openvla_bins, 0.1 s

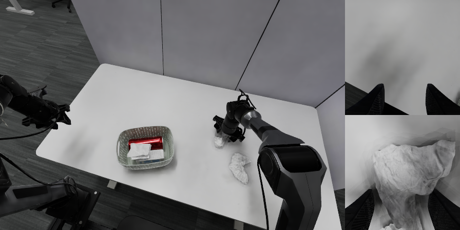R 234 89 763, 6 49 87, 69 61 -39, 54. L -399 30 614, 11 43 90, 94 -35 5, 41. Camera 703, 0 -54 -84

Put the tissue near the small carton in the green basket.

128 128 128 128 129 128 101 128 128 128 128 128 128 102
